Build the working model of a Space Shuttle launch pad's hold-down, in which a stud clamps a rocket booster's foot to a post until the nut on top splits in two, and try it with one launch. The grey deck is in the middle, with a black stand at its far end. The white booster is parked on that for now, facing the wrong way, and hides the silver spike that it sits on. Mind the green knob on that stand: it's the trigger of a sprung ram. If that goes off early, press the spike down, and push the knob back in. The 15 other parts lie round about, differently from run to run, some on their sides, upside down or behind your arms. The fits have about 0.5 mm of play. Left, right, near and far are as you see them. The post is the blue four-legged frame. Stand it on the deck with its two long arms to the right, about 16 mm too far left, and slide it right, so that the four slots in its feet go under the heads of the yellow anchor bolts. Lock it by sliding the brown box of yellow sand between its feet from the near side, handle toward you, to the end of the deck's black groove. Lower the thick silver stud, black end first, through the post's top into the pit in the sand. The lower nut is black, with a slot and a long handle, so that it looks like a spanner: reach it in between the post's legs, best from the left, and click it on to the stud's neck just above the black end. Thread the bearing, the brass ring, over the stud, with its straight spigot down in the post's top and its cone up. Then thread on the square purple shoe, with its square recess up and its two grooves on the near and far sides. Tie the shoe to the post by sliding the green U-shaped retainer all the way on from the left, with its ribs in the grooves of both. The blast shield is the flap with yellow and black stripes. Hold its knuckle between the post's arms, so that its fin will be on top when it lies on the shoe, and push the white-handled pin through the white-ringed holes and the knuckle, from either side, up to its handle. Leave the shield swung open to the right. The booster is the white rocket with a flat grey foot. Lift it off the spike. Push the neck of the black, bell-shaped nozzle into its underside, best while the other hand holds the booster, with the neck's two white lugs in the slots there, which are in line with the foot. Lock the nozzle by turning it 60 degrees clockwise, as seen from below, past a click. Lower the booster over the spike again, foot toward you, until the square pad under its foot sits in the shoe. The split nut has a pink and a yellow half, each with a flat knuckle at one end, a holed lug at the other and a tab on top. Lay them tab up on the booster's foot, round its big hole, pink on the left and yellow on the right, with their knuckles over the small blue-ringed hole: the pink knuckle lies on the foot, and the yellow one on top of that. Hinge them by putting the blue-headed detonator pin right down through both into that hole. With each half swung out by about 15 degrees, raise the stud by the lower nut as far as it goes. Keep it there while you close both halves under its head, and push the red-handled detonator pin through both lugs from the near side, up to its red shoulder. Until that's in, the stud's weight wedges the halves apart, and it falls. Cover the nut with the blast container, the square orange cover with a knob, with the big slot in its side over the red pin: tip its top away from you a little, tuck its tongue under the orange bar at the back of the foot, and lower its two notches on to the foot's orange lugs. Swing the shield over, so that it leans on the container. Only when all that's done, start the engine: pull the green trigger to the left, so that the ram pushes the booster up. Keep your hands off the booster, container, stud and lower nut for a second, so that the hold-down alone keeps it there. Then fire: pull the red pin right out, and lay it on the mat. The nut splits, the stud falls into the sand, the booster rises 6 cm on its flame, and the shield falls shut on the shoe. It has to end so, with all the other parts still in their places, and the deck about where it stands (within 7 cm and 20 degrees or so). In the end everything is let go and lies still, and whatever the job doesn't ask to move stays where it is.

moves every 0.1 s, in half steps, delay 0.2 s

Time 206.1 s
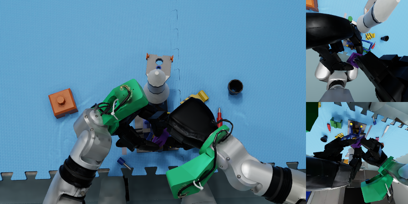C573 R504714299460592500425467558015e573695263 L503718297575533443465447423044e457704261

L500500500500498500508
L498500500500498500507
L498500500500498500506
L498500500500498500505
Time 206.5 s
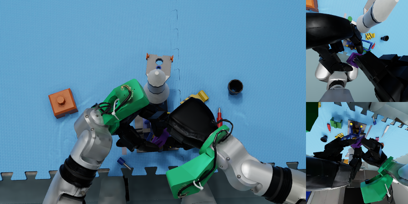C573 R504714299460592500425467558015e573695263 L503718297575533443465447423049e457703261

L498500500500498500505
L498502500500498500505
L496502500500498500505
L496502500498498500505
